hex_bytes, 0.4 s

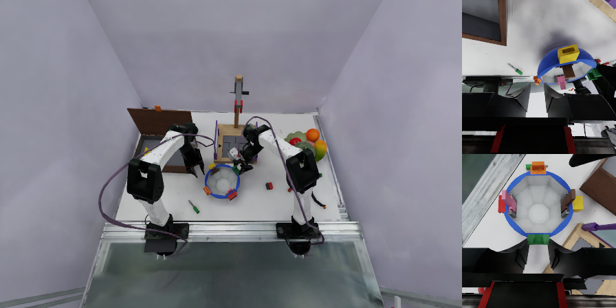R 47 859 406, -63 65 -43, -56 0 83, 44. L -138 842 378, 25 95 -18, 92 -18 36, 33. Camera 973, 1 87 50, 100 -2 0

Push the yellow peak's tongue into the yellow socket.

81E7097B16F778F696FFF95063F79E81A92E91BA35
